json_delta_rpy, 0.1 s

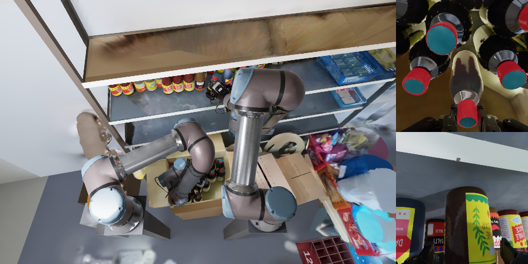R 673 -112 77, 84 39 -37, -42 91 0, 87. L 192 -9 -444, -38 -32 -87, 64 -77 1, 28. Camera -144 -10 980, 50 -1 -87, -1 -100 0

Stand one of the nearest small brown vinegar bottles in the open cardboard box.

{"right": {"position": {"x": 0.2, "y": 0.3, "z": -0.4}, "grip": 0.54}, "left": {"position": {"x": -0.6, "y": 0.1, "z": 0.1}, "grip": 0.55}}
